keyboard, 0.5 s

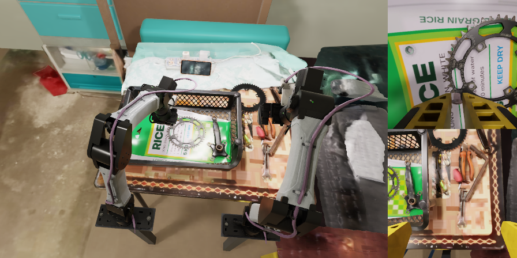R 277 618 426, 5 87 48, 100 -2 -8, 94. L -102 834 552, 10 97 20, 98 -6 -18, 11. Camera 922, 0 85 53, 100 -1 0

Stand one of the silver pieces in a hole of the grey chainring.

L> d31 f8 s4 k15 e6 j5 x4
